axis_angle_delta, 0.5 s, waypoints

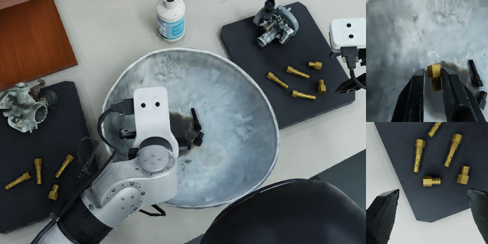R 292 -318 77, 14 40 -90, 92 -38 -3, 66. L 336 5 72, 72 -23 -66, -31 -95 -1, 15. Camera 83 60 690, 34 -14 -93, -38 -93 0

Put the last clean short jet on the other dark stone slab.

right position: 0.2 -0.2 2.1; rotation: 0.84 -0.54 0.01 5.5; gripper: 8.1
left position: 0.0 1.6 3.0; rotation: -0.48 -0.41 -0.77 5.0; gripper: 0.0
